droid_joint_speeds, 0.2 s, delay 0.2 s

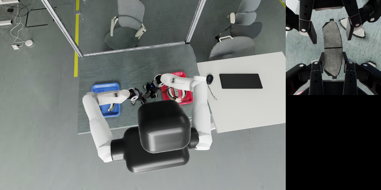R joints -80 -17 107 -73 32 -44 24, 392 -22 155, -14 39 -91, 95 33 0, 36. L joints -75 20 -102 -97 -12 12 -45, 375 17 160, 18 -38 -91, 91 42 0, 59. Camera -34 47 1260, 36 -2 -93, -11 -99 -2

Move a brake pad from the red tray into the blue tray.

[0.00, 0.00, 0.00, -0.01, 0.00, 0.00, 0.01, 1.00, 0.00, 0.00, 0.00, 0.00, -0.01, 0.00, 0.01, 0.96]
